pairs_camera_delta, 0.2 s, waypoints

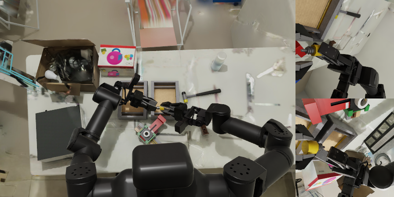R 84 46 1221, -82 -22 52, -11 -84 -53, 26. L 33 38 1216, 91 38 15, -8 53 -84, 40. Camera 1308, -1 -33 -94

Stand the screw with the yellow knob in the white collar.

R: position x=+0 y=+0 z=+0 rotation rx=-0.3 ry=-0.3 rz=+0.3 grip=-26 | L: position x=-19 y=-8 z=-1 rotation rx=+0.4 ry=-0.5 rz=+0.0 grip=+1
